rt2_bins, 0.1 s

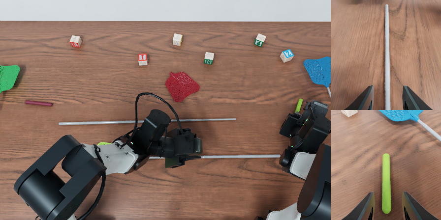R 347 -418 62, 76 -36 -54, -42 -91 0, 29. L 233 -91 68, 2 -86 -52, -100 0 -3, 30. Camera 3 -16 893, 41 2 -91, 1 -100 -2

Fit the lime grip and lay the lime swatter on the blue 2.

0 131 126 125 127 127 128 173 129 128 124 128 128 129 184
